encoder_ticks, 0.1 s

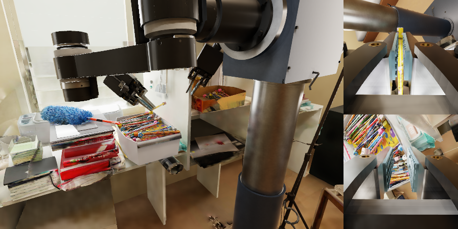R joints 15 83 -95 80 75 131, 361 39 332, 42 26 -87, -54 -70 -47, 17. L joints 8 60 -41 50 -118 25, 340 256 300, -67 -46 -59, 37 48 -80, 5. Camera -302 599 517, 78 -54 -33, -57 -82 0
2223,2987,968,2962,2899,3539,17,2140,2733,1576,2618,702,2332,5

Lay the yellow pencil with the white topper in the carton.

2187,3123,1092,2898,2863,3638,16,2140,2733,1576,2618,702,2332,2
